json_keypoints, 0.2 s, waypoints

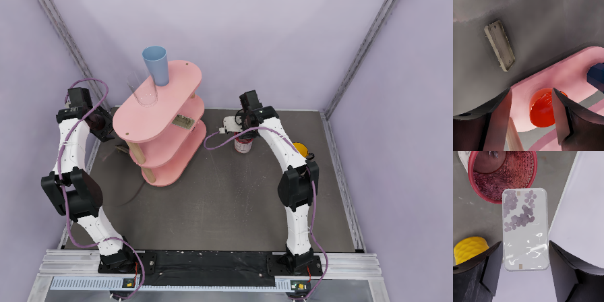R 508 -173 177, 49 4 -87, 86 11 50, 54. L 461 400 193, 54 6 -84, 67 -63 39, 46. Camera -108 -36 973, 53 -1 -85, 1 -100 2
{"right": {"points": [448.5, -177.4, 281.1, 476.0, -176.8, 158.6, 539.7, -168.4, 195.3]}, "left": {"points": [396.0, 393.2, 293.4, 482.9, 379.4, 205.4, 438.8, 421.1, 180.0]}}

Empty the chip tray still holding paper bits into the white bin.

{"right": {"points": [446.8, -181.4, 289.5, 482.5, -179.0, 170.9, 534.8, -172.3, 202.8]}, "left": {"points": [395.9, 393.2, 293.4, 482.9, 379.3, 205.5, 438.6, 421.2, 179.9]}}
